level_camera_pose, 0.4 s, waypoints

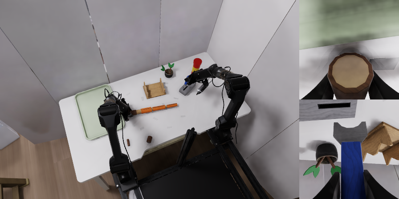R 244 1144 871, -55 77 32, -62 -12 -78, 22. L -133 1274 689, 44 89 9, -21 0 98, 34. Camera 1292, 0 85 53, 100 1 0
R561786468445577532438488422022 L467818422544589509479500598034

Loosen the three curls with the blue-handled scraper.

R564789470445577533435486426011 L467818422544589509479500598023
